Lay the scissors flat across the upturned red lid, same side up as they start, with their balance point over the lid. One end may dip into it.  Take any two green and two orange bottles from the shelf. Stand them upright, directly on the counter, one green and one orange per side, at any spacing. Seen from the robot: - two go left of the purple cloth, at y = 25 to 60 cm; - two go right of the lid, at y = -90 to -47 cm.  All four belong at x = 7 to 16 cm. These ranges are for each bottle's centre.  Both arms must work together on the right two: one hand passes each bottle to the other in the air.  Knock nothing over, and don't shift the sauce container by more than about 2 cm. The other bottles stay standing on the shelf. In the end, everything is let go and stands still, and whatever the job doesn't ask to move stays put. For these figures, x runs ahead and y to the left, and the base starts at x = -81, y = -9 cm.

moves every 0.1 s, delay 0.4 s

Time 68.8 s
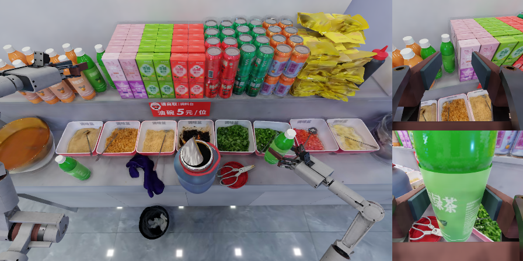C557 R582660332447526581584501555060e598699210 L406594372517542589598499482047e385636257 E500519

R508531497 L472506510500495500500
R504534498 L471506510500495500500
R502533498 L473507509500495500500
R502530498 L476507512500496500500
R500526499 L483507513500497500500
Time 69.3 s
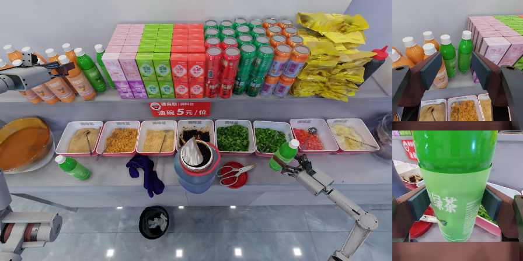C557 R591676330452527583587501550060e598705199 L389598378508542590600499492047e380636256 E500519

R500522499 L486506511
R500518499 L488505510500498500500
R500513500 L490503507
R499511500 L496503507
R500509499 L499503507
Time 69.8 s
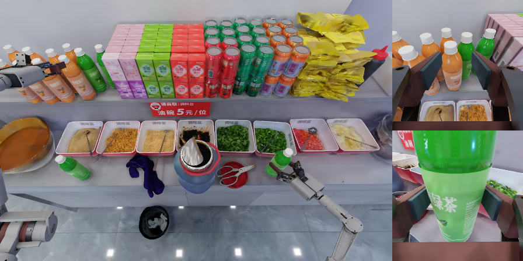C557 R592691329451527583586501550060e596708192 L378602384501542591600499499047e377636256 E500519

R500507499 L499502506
R500505500 L499501505
R500505500 L499501504
R500505499 L500501503
R500504499 L500501503
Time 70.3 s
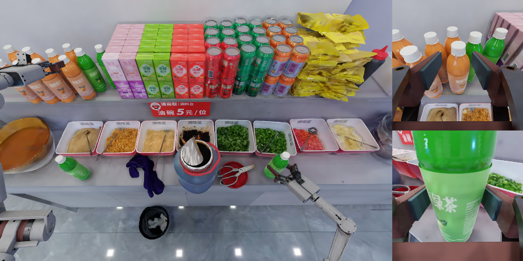C557 R592697329451527583586501550060e594709189 L375604388500542591600499501047e377635256 E500519

R499504500 L499501504
R500503500 L499500503
hold
hold
hold
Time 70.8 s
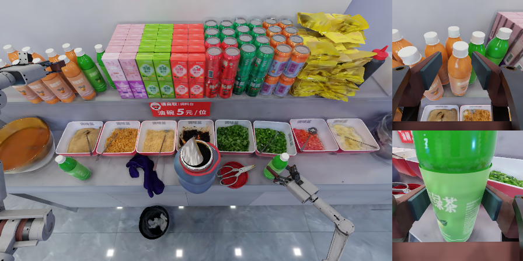C557 R592699329451527583587501550060e594709189 L374605390500542591600499501047e377634256 E500519

hold
R500500500500499500519 L504502510
R500500500500500500519 L507504520
R500500500500500500516 L505506520
R500500500500500500505 L502507519
R502496496 L500505512
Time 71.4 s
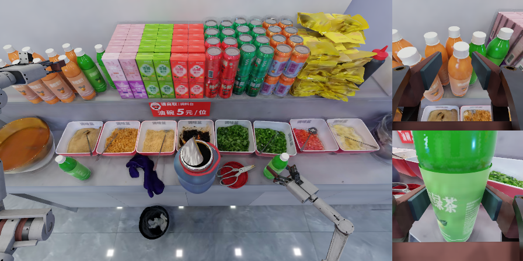C557 R591699329451526583586500551061e594709189 L374606392499542591600499501047e377633256 E500519

R504493492 L500502505
R507491490 L500500502500500500460
R508489487 L500499500500500500460
R509489486 L500499500500500500466
R509489487 L500499500500500500470
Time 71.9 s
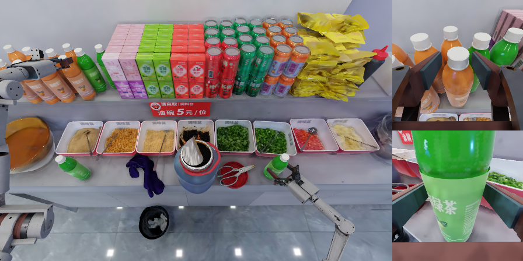C557 R592698328451526583586501550078e594709188 L375609400500542591600499501047e379629258 E500519

R509489487 L500499500500500500471
R508489487 L500499500500500500471
R505494493
R506493492 L502493498
R507490488 L503486495
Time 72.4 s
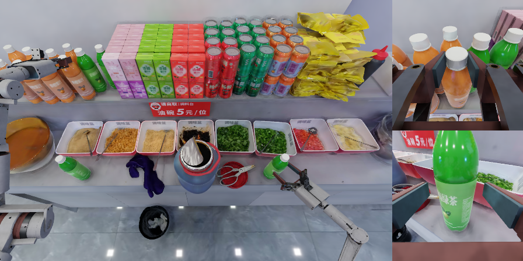C557 R596692321451526583586501550078e597709185 L375609400500542591600499501030e379628258 E500519

R506492491 L502488496
R503496495 L502490498
R502497497 L501492498
R502497498 L501493498
R502498498 L502494499
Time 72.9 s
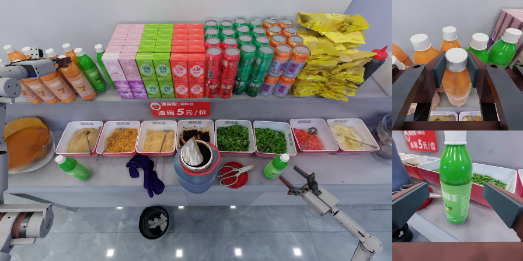C557 R600688315451526583586501550078e600710183 L376607399500543590600499501029e380627258 E500519

R502498497 L501493499
R501498498 L501494498e495496499
R501498499 L501496499e495497499
L499497500
L499498500
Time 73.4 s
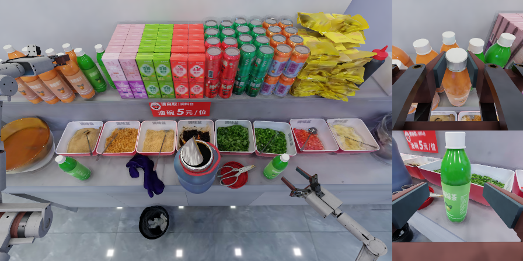C557 R600687314451526583586501550078e601710182 L377605398500543590600499501029e380626258 E500519

L500498500
L500498500
hold
R498490501500499500500 L508498494
R495480501500498500500 L517497487
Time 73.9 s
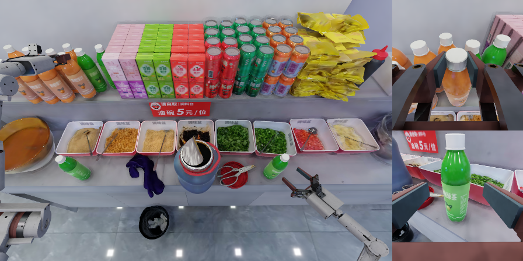C557 R601686314451526583586501550078e602709182 L378604398500543590600499500029e379626258 E500519

R493472501501498500500 L524497483
R492468502501497500500 L528497482
R493471502 L526497484
R492471503500498499500 L526497483
R488469503500497499500 L528497482
R489469503501498500500 L528496484
R486472503501497500500 L528496484500501500490
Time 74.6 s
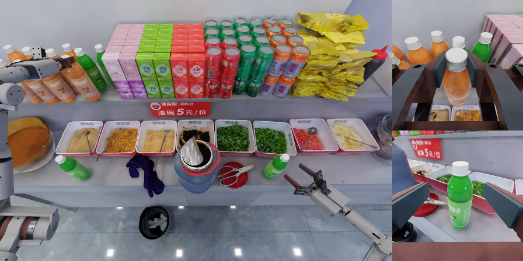C557 R598673314448525582585502553078e605707189 L389602389500543590600499501029e383632258 E500519

R482472504500497500500 L530496484500502500490
R483473505500497500500 L529496485500503500490
R480475505501497499500 L530495486500505500490
R477476506501497500500 L532494486500507500490
R478478505501497500500 L529494488500506500490e515502500
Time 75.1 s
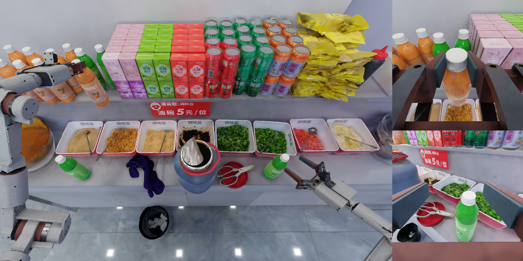C557 R590659315444526579582502558078e608702200 L403600380501543590600499500029e389636258 E500519

R476479505500497500500 L529494489500506500490e517501501
R474480506500496500500e498488519 L533494488500507500490
R475481506501496500500 L531494489500507500490
R475482506500497500500 L529494489500507500490
R473481506500497500500 L531493489501507500490
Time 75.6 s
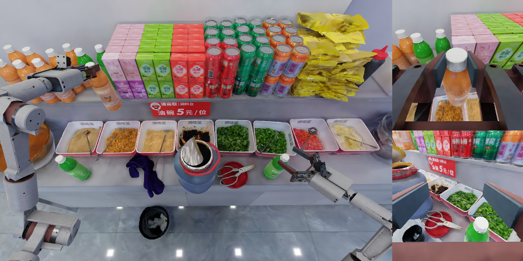C557 R580648318440526576579501562078e607698210 L418598374509544590599500490029e394637258 E500519

R474482505501497499500 L530493489501506500490
R474482505501497500500 L530494489500506500490
R473481506500497500500 L532494489500507500490
R474481506500497500500 L531493489500507500490
R474481506501496500500 L530493489500506500490
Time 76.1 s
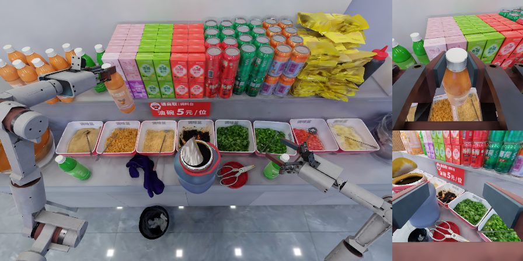C557 R566638321436526572575501566078e603692220 L435595367521543588597499477029e400636259 E500519

R473482506500496500500 L531493488500506500490
R474482505500497500500 L531494488500507500490
R474482505500497500500 L530493489500507500490e503493501
R473481506500497500500 L531493489500507500490e502491501
R474481505501497500500 L530494489500506500490
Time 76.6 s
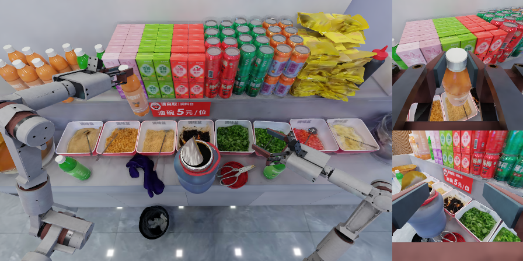C557 R551628325431525568570501571078e597685230 L453591361533543584593499464029e406634259 E500519

R474482505501496500500 L529494489500506500490
R472481506500496500500 L533493488500507500490
R474482505 L530494489500506500490
R473482505500497500500 L531494488500507500490e501490501
R472481506500496500500 L532493488500507500490e499489502
